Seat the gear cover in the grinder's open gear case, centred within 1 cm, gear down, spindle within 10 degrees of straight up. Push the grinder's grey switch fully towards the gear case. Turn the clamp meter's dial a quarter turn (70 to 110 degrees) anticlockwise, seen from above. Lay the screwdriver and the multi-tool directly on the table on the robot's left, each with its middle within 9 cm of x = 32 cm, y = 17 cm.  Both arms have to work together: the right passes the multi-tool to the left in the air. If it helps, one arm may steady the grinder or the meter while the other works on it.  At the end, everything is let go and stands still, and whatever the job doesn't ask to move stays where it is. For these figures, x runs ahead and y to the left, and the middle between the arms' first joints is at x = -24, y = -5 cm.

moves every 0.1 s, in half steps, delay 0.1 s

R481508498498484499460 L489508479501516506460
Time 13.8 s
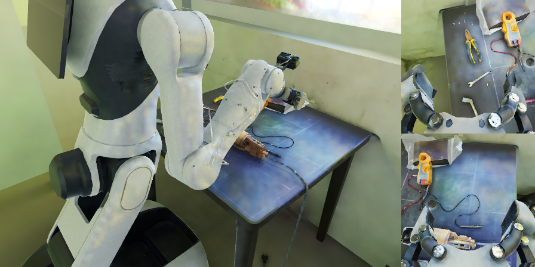C533 R578607472554559561575500434121e494607379 L498608564571555544552502415120e382591520

R460518497497468500460 L478518460501530511460
R456524489496466499467 L470520457505534514464
R459522488494466498485 L468520456503534512483
R457524490494464498495 L470520454503534512493
R457524490496464499500 L470520457505534514500
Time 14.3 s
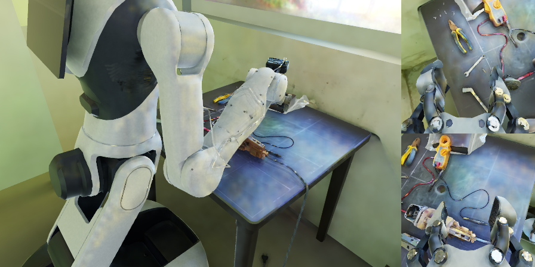C533 R566612472532560573592497462075e495604370 L492612553575563522523507403072e373584523

R459526488496464499500 L471520455503534512500
R459526488496464499500 L471520455503534512500
R459526488496466499500 L470522454503536512500
R457526490496466499500 L470520454503536512500
R456526492496464499500 L470522454505534514500
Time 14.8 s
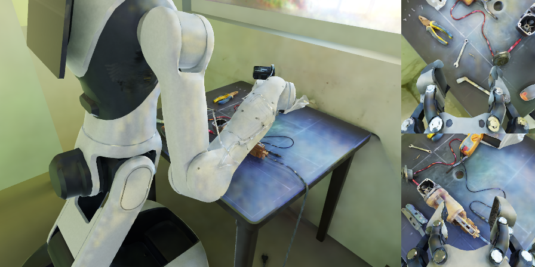C533 R554617471506562578600496495075e500599362 L485617542571571500489510401072e367576527

R456526492494464498500 L472520454503534512500
R458522493494464498500 L472520451503536512500
R456520494496464499500e554468476 L471520455503536512500
R458522493496464499500e559462475 L472520454503536512500
R456526489494462498500 L471522455503534512500
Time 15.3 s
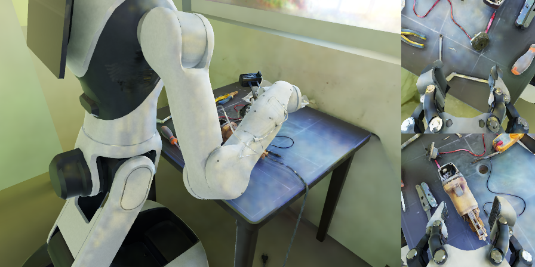C533 R542623470481565574596495529075e510594357 L478622530559578480457510410072e367570533

R456524492496462499500 L471522455502534514500
R456522494496464499500e554472501 L471522455502534514500
R459522494496464499500e573452493 L472520458503536512500
R457526487494462498500 L471520455503536512500
R457536480495472496500 L473520459503532512500e523492525
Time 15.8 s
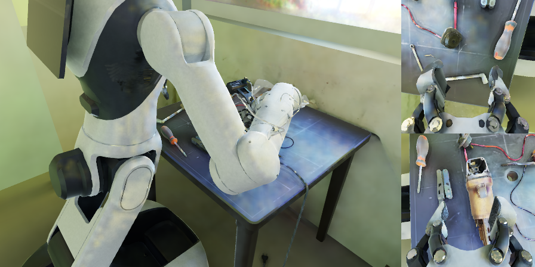C533 R529629468458567561580496560075e522586355 L471627519540585466429505429072e370569537

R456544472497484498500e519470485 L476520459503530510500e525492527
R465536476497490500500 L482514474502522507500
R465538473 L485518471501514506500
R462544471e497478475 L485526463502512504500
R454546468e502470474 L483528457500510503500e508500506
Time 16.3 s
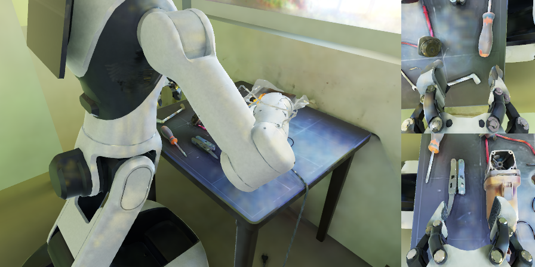C533 R520639463454568558575495566075e526580353 L468632510528588462418502443072e374569540

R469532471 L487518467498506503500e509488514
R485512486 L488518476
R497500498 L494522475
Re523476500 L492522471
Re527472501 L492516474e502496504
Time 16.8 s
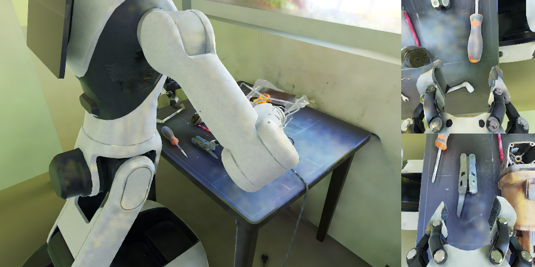C533 R516643460453568557575496566075e527577350 L465638503526588461416500446072e375570540

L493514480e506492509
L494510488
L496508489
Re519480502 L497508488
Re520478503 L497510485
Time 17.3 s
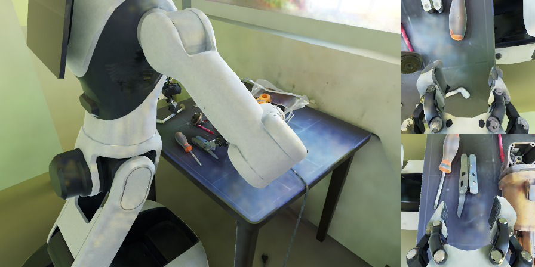C533 R516643459453568557575496566075e530574350 L464641500526588461416500446072e375569540

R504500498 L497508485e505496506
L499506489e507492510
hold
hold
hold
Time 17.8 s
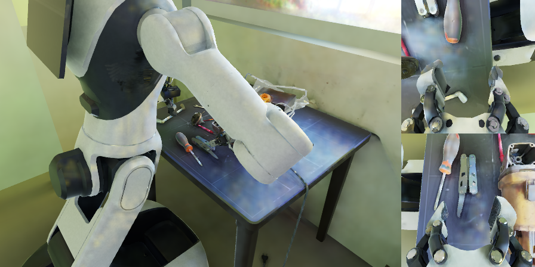C533 R516643459453568556574496567075e532572351 L464642498526588460416500446072e376569541

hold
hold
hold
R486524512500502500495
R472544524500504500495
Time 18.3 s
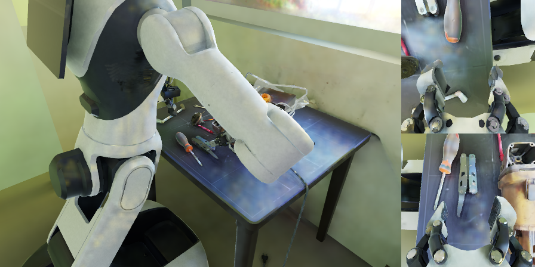C533 R516644460455569557575495566073e531574352 L464642498526588460416500446072e376569541

R466542524
R471532521
R479526521e501520521
R481522521e507514520
R487516517
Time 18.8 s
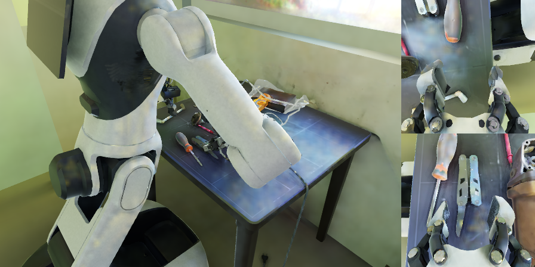C533 R510653466455568557576496565070e529580356 L464642498526588460416500446072e376569541

R487512513
R491510511
R493510510
R493510510
R490510510
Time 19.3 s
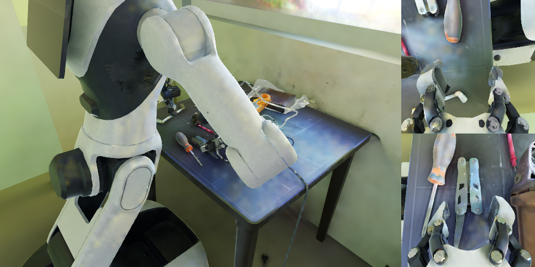C533 R508656468454568557576496565070e529583359 L464642498526588460416500446072e376569541

R490508510e509500512
R494506508e513496510
hold
hold
hold
